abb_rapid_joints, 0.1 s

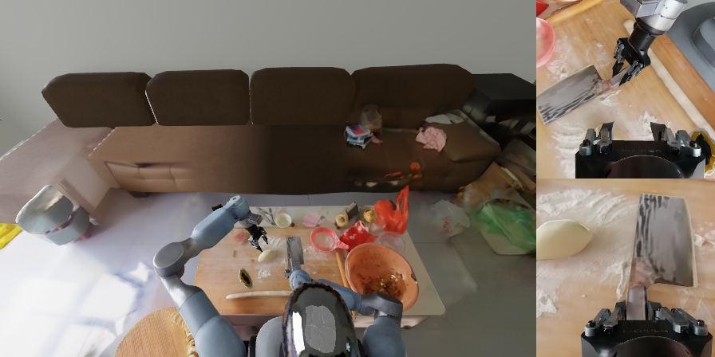R joints -25 63 -42 108 97 -25 78, 433 -7 30, 49 7 -87, 15 -99 0, 29. L joints -30 -45 65 -80 -26 3 81, 480 137 217, -21 -36 -91, -86 50 0, 51. Camera -63 75 1297, 69 4 -72, 2 -100 -3
T_ROB_R: MoveAbsJ [-25.4,63.0,-42.1,107.8,97.4,-24.5,78.1], vmax, fine, tool0;
T_ROB_R: g_MoveTo 28.9;
T_ROB_L: MoveAbsJ [-30.3,-45.2,65.4,-80.1,-25.5,2.7,81.4], vmax, fine, tool0;
T_ROB_L: g_MoveTo 50.9;

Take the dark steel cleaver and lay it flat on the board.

T_ROB_R: MoveAbsJ [-25.2,63.0,-41.9,107.7,98.1,-24.9,78.3], vmax, fine, tool0;
T_ROB_R: g_MoveTo 48.4;
T_ROB_L: g_MoveTo 52.1;
